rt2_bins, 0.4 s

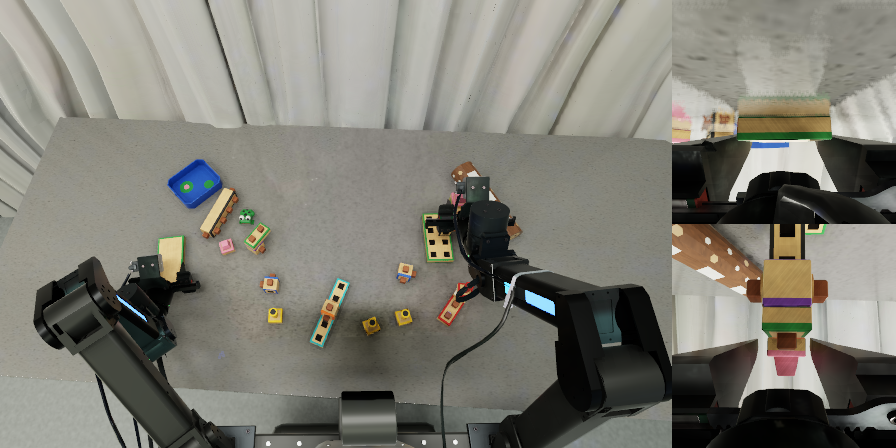R 464 -224 168, 84 -2 -54, 2 100 -1, 47. L 386 449 15, 86 11 -50, -12 99 1, 63. Camera 55 30 936, 43 1 -90, -1 -100 -2

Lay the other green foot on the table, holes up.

0 128 128 128 128 128 128 113 124 124 159 118 139 128 185
